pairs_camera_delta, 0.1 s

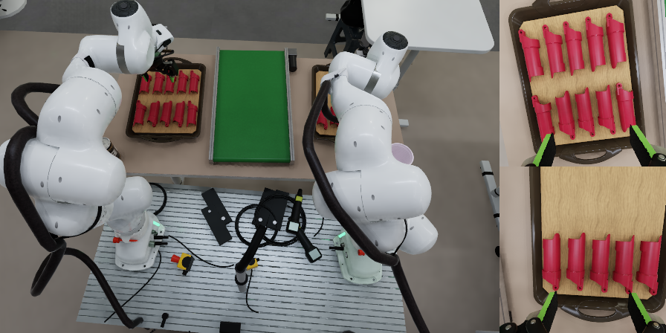R 384 -237 1149, -1 30 96, 100 4 -1, 88. L -321 -311 1116, -1 30 96, 100 4 0, 88. Camera 1085, 1 -42 -91

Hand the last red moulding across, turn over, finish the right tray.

done
